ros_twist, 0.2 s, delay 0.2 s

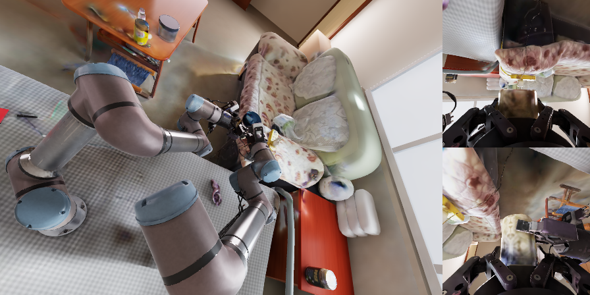R 583 -292 230, 89 24 -39, -26 97 0, 87. L 593 -295 179, 26 -94 -21, 96 26 0, 85. Camera -6 -12 801, 55 -25 -79, 26 -85 45

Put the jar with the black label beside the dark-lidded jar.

right_twist: {linear: {x: 0.011, y: 0.003, z: 0.001}, angular: {x: 0.00, y: 0.00, z: 0.00}}
right_gripper: {position: 0.088}
left_twist: {linear: {x: 0.000, y: 0.000, z: -0.002}, angular: {x: 0.00, y: 0.00, z: 0.00}}
left_gripper: {position: 0.045}
